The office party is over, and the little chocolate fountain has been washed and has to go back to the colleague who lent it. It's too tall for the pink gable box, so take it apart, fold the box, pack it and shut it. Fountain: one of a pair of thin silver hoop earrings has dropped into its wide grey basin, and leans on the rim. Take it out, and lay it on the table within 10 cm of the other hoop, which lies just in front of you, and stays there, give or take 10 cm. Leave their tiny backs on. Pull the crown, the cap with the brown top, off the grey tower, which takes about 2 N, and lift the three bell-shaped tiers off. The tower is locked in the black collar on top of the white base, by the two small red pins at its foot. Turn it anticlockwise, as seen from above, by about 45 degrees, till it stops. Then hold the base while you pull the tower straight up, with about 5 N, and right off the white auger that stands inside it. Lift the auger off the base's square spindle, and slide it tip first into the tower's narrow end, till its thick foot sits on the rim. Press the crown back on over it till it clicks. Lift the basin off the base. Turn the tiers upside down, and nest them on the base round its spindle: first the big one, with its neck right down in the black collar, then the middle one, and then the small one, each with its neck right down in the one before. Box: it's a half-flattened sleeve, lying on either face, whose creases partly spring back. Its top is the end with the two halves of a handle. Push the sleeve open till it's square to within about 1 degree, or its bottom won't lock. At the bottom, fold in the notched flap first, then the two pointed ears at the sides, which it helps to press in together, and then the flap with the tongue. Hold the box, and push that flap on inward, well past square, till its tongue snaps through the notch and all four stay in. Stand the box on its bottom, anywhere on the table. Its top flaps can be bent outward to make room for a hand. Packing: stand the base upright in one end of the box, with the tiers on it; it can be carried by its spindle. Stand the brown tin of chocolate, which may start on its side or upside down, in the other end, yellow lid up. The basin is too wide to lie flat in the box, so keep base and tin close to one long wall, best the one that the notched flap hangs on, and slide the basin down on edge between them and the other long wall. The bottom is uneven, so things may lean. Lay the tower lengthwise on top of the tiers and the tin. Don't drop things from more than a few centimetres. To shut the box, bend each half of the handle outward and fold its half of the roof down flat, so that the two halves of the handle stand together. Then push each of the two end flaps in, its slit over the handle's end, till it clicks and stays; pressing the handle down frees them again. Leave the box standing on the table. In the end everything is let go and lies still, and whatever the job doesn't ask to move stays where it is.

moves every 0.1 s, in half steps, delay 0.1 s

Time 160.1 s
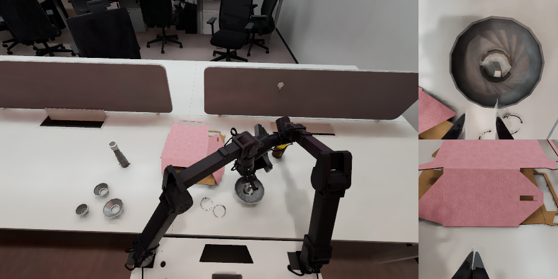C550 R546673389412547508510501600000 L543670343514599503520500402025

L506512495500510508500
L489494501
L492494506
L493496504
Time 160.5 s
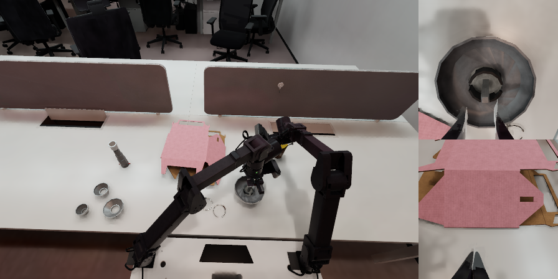C550 R546673388412547508509501600000 L544672341511599501515500401025

L494498505
L495498503
hold
hold
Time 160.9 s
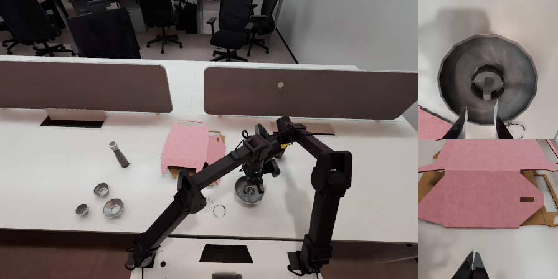C550 R546673388412547508509501600000 L544672342510599502515500401025

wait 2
L505518497500498500500
L511534497500494500500
L516538501503492497500
L518532501504494495500
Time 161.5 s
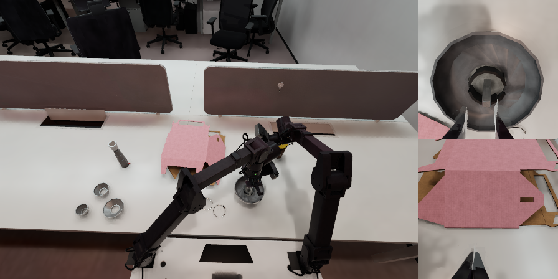C550 R546673388412547508509501600000 L544679341508600502518500402025

L516528501504496495500
L514526502
L510514503
L508500500
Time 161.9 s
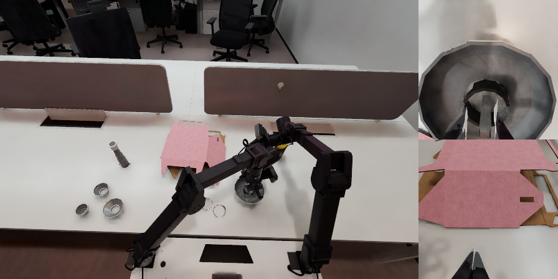C550 R546673388412547508509501600000 L545684342508600502519500402025

L506492500501500496475
L506492500501500496475
L504494501501498498487
L503494503502498499492
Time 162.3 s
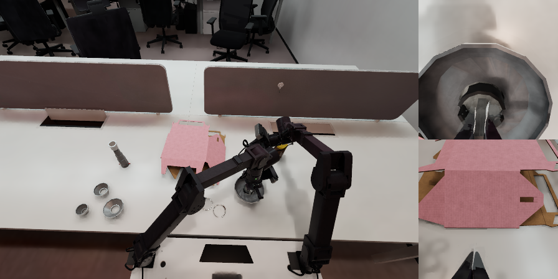C550 R546673388412547508509501600000 L545684341509600502519500402009

L504494501501498498491
L504496501501500498491
L502496499
hold
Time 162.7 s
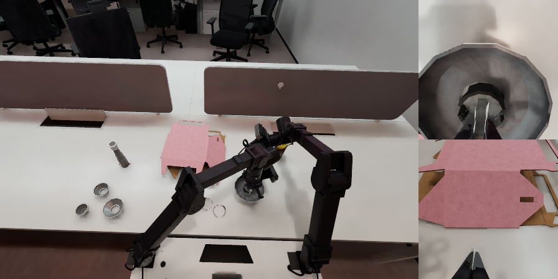C550 R546673388412547508509501600000 L546683342509600503519501402009

hold
L499482498
L497466495
L478456491500494500491
L458458487498488501491
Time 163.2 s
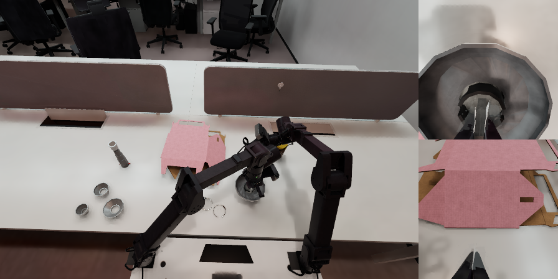C550 R546673388412547508509501600000 L544678341510599503521501402009

L423468485498474501491
L402478485500462500491
L393484488500454500491
L398484492502454499491
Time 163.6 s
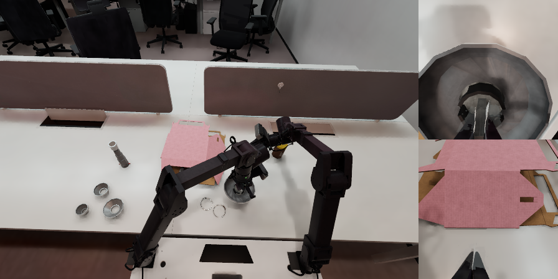C550 R546673388412547508509501600000 L528674337508600503539499408009

L397486494502454499491
L395490493502454499491
L394494499502454501491
L393498503502454501491
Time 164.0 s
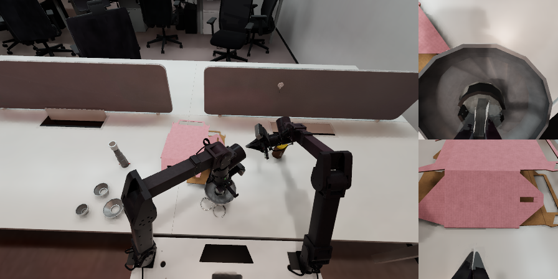C550 R546673388412547508509501600000 L508671334508600506563499422009

L389500506502456501491
L389502508501456502491
L391504508501456502491
L389504508499456502491
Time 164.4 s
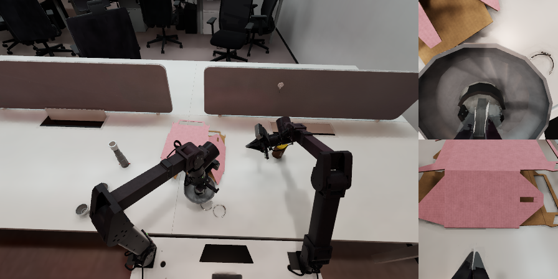C550 R546673388412547508509501600000 L484671336506599509585499447009

L388504505499456502491
L388504503499458502491
L388506505497458503491
L388508510497460503491
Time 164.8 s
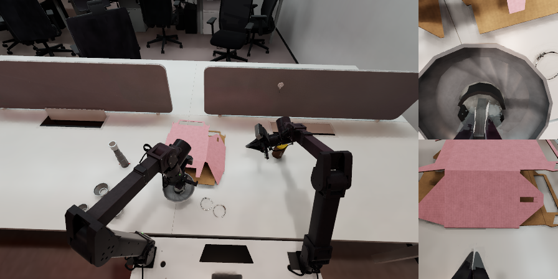C550 R546673388412547508509501600000 L465670337503599511596500471009

L394512518497462503491
L401514522498466501491
L407518530498468499491
L411522538498468499491
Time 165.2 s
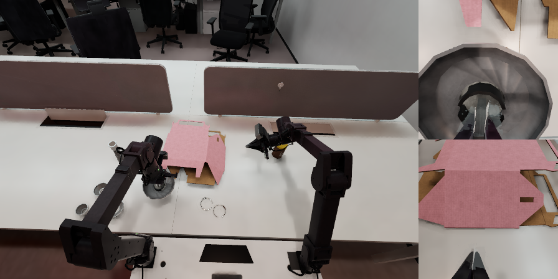C550 R546673388412547508509501600000 L445672341500599510600501496009

L411522544498468499491
L411518546500468500491
L411520546500468500491
L414524543500468500491
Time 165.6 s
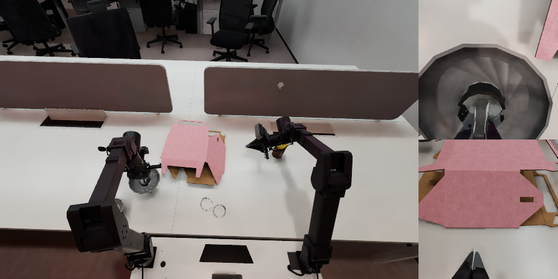C550 R546673388412547508509501600000 L428676349498600509598500519009

L445528529500480500491
L475530513500492500491
L494532505
L498536499
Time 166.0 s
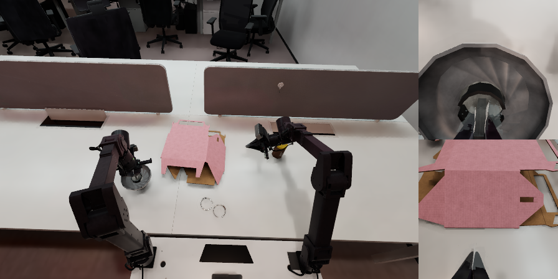C550 R546673388412547508509501600000 L421681353497600509596500527009

L498524501
L498512501
L498506501
L498506499
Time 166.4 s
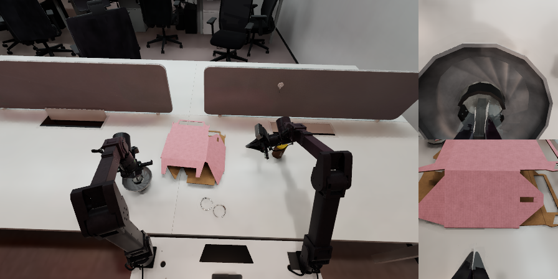C550 R546673388412547508509501600000 L421683353497600510596500527009

L498506499
L498506499
L499504498
hold
hold
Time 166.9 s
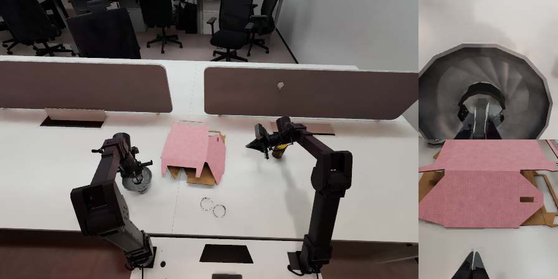C550 R546673388412547508509501600000 L421683353497600509596500527009

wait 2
L500500500499500502514
L500500500499500502513
L500502500500500500511
hold
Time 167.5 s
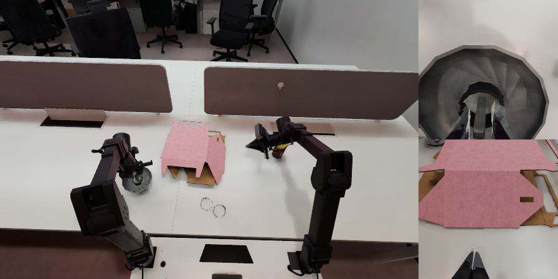C550 R546673388412547508509501600000 L421683353497600509596500527021

R484522504 L501474502
R469542505 L501448502500502500500
R458558506 L515450553516520496500
R458566506 L528470594527538494500
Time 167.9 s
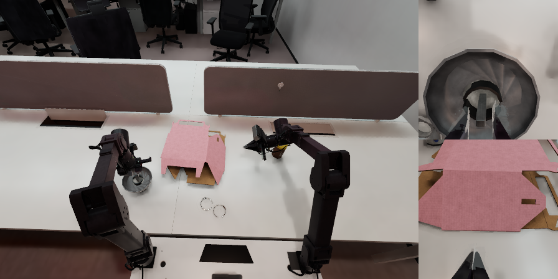C550 R541677388411545507508500600000 L421676356497599513597500524021

R464568510 L537486631536552490500
R464568510 L538490643541556489500
R464568510 L539496646546560493479
R462568509 L539502646549562496479
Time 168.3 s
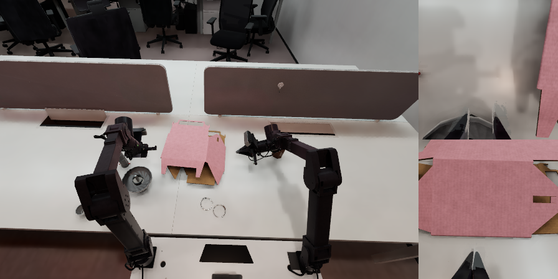C550 R534688389411545507508501600000 L428675381511593535599492490010

R477546508 L540542623552562499490
R492526506 L542578603554562500500
R503512505 L528558559537542501500
R503512505 L513514531520520502500
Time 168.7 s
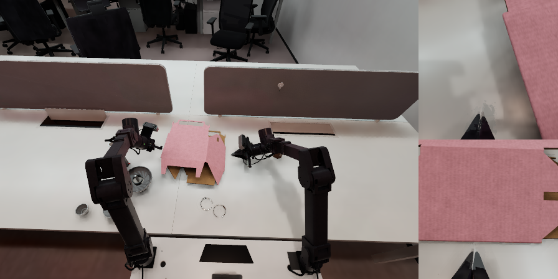C550 R531692390411545507508500600000 L434688399527581552590499456000

R503514503 L505484516512506502500
R503514503 L504490507506502500500
R503512503 L503492505
R502508501 L503494503
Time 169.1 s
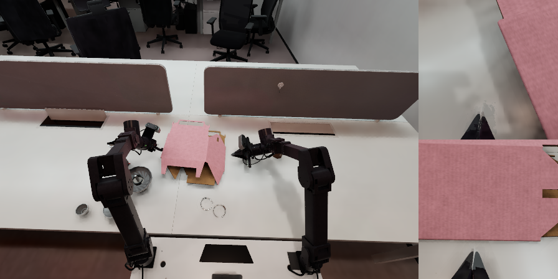C550 R531694390412546508509501600000 L434687400527580554589501455000

L503494503
L504496501
hold
hold
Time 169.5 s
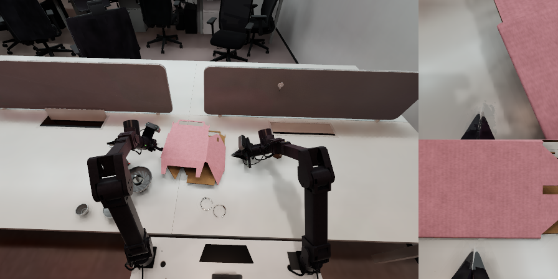C550 R531694390412547508509501600000 L434686400527579555589501455000

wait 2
R489512501 L513510506
R480526502 L523520513
R472534502 L532528518
R470530501 L529534515
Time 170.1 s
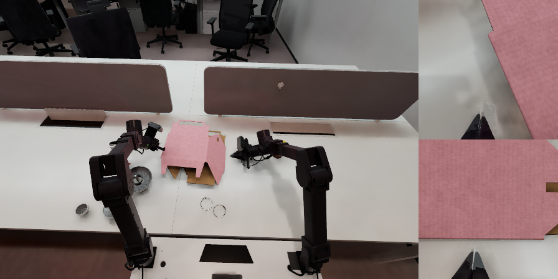C550 R529698390412547508509501600000 L439688402529578556588501453000

R472516504 L525524508
R472506504 L524512503
R482498503 L523506501
R493496504 L523504499
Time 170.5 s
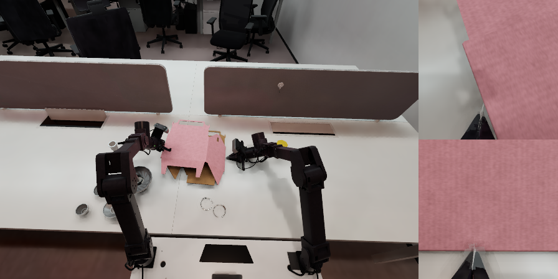C550 R524701390412547507509501600000 L444690403528579555588501453000

R499496504 L526490497
R497496503 L532476497
R495496503 L542470494
R495496503 L549470492497504495500
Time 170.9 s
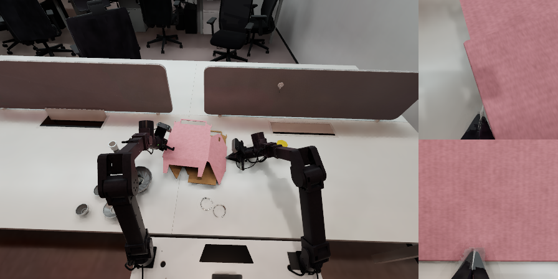C550 R525701391412547508510502599000 L447687403525579557590504456000

R496496501 L550474488495504494500
R496498499 L548476487495504494500
R496500499 L548476487
L547476489
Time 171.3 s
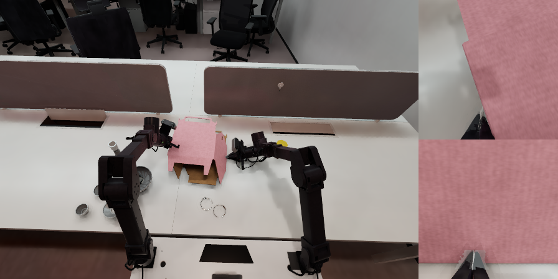C550 R524700391412547508510501600000 L455681402527579556589502454000

L550480488
R497502497 L552484487
R497502497 L554488487
R499502498 L551490490
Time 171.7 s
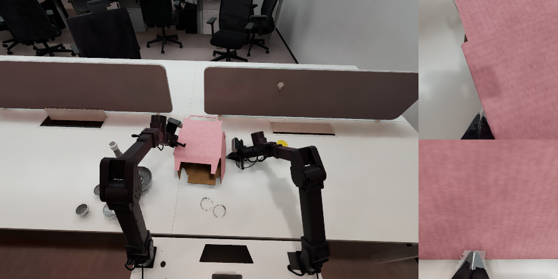C550 R524700391412547508510500600000 L463678401527579556589502454000

L533494493
L516498495
L505500497
L503500497
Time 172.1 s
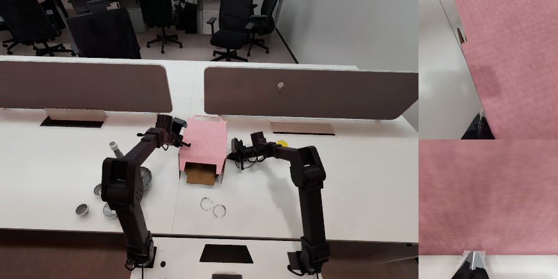C550 R524700391412547508509501600000 L466678400528579555589501454000

L503500497
L503500497
L505500497
L504500499
hold
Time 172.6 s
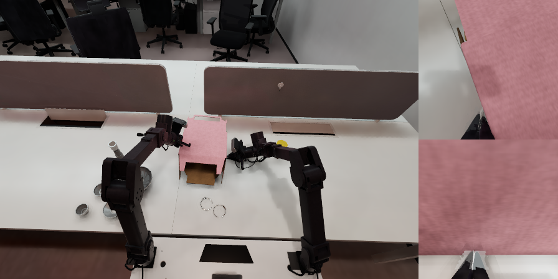C550 R524700391412547508510501600000 L467678400528579555589501454000

hold
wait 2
R520480498 L485482489
R537460495 L467462477
R534422498501504498500 L471454443510492503500
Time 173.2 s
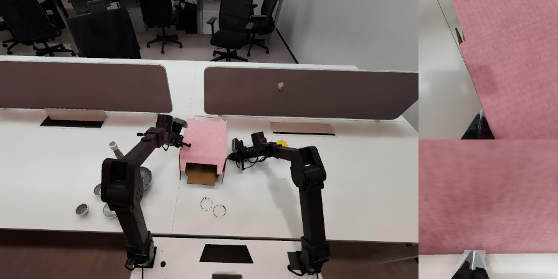C550 R526699390412547507509503600000 L466675398530579554588499452000

R521396500502506494500 L480462416517482507500
R510384501501506490540 L499470399524478510500
R508388500500506487540 L506470399528474511500
R500398500496508486540 L521476404532470504500
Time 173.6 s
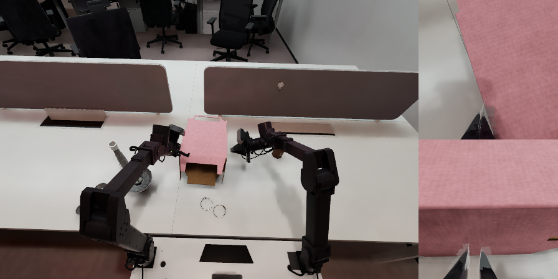C550 R529675391414551510512501599036 L468668375520571567592509462000

R489402501496510484540 L534480408534466498500
R451438508496510486540 L556490421537466488500
R420472515497510489530 L567494433539464481500
R401502522497512489513 L576498442542464473500
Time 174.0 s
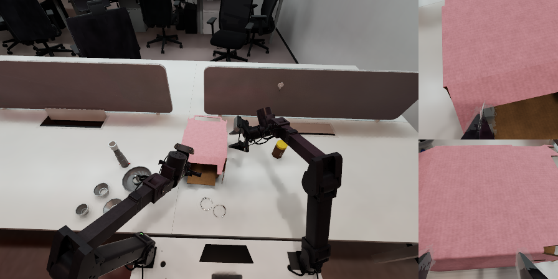C550 R520664392417555512515501599084 L481668358515557580596510474000

R401514528497514489500 L579496447543462469500
R404506533500514492500 L539492474530470478500
R404504533502514492500 L501488498516478488500
R443504522500512494500 L483488509509486497500
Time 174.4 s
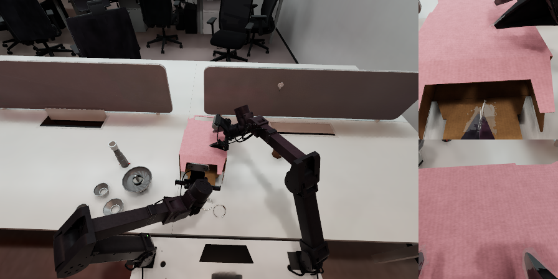C550 R500666396421559515519501598087 L492668351512541590599500487000

R484504512499508496500 L485496508504490501500
R507500511501506496500 L488498507504492501500
R512498514503506497500 L488498507504492501500
R509498513503506497500 L490498505504494501500
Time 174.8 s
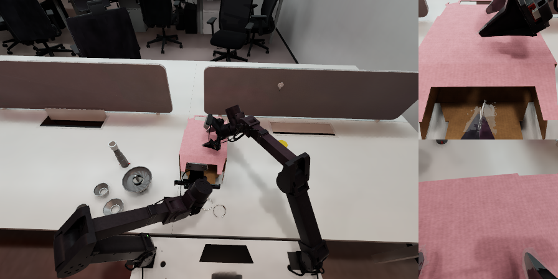C550 R497667396422561516522502598087 L491667351509539591599500490000

R501496509 L493500502
R502496507 L496500501
hold
hold
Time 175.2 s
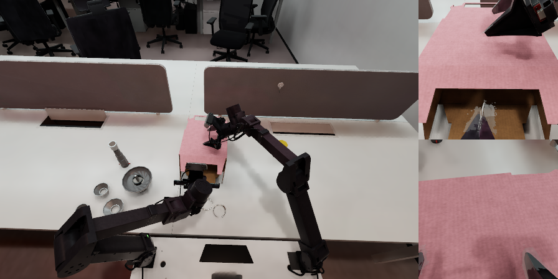C550 R498666397423561518523501597087 L491667352508539592600501491000

hold
hold
R500512500
R501526498500498500500
R505530497
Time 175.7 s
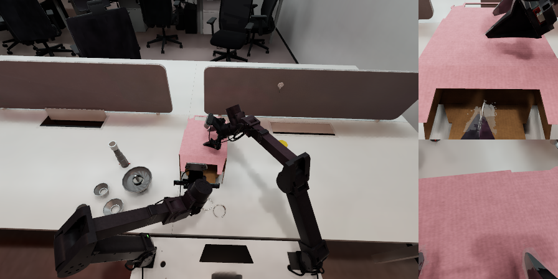C550 R498670397424562517523502597087 L491667352508539592600501491000

R506522500
R515522500 L506506535
R519530500 L510510570
R516530501 L518512577
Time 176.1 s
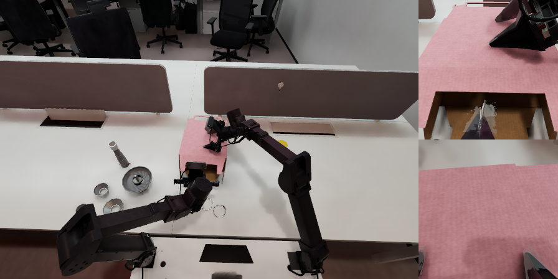C550 R498671397420558517521500598087 L491670360505540592600502494000

R510528501498502493500 L521510567501504496500
R510528501497502491500 L517516541
R510528501497502491500 L511518520
R510528501499502491500 L509520511
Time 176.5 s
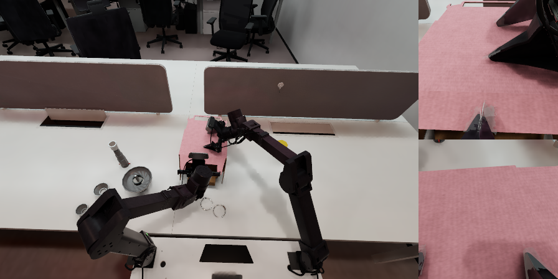C550 R498671397420558517521500598087 L492673367506539592600501493000

R511528499498502493500 L507522511
R511528499498502493500 L507526512
R510526501497504491500 L506526514
R510526501497504491500 L507522517
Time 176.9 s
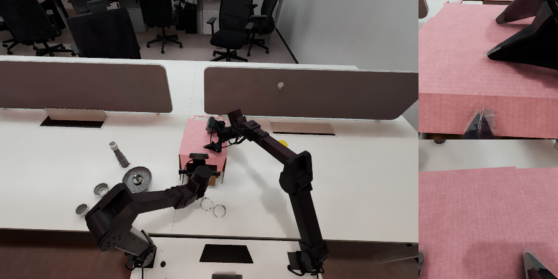C550 R498671397420557517520500598087 L493676370506538592600500494000

R511526499497504491500 L507520519
R510524501497504491500 L507514519
R510524501497504491500 L506508521
R511526499497502491500 L497506482
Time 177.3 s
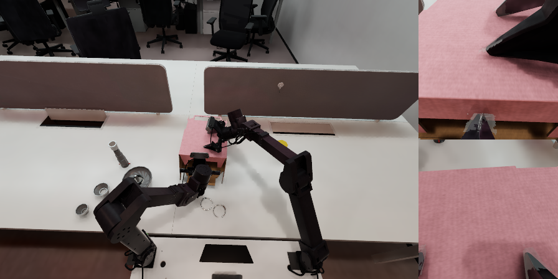C550 R498671397420558517521500598087 L492680372506540591600501493000

R509526499496502493500 L488508444
R509524499496502493500 L481510419
R509524499496502493500 L481508417
R509526499496502493500 L479510418
